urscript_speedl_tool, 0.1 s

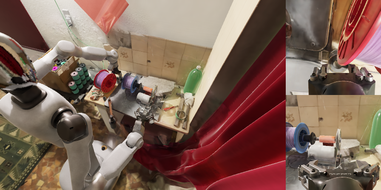R 27 910 575, 27 25 93, 96 0 -28, 102. L -253 1012 1003, 2 99 11, -96 -1 28, 52. Camera 1062, 0 79 62, 100 0 0

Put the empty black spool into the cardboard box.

speedl(in_tool([0.000, 0.000, 0.000, 0.00, 0.00, 0.00]), a=5) # right
rq_move(0) # right
speedl(in_tool([-0.048, 0.054, -0.143, -0.01, -0.04, 0.00]), a=5) # left
rq_move(228) # left
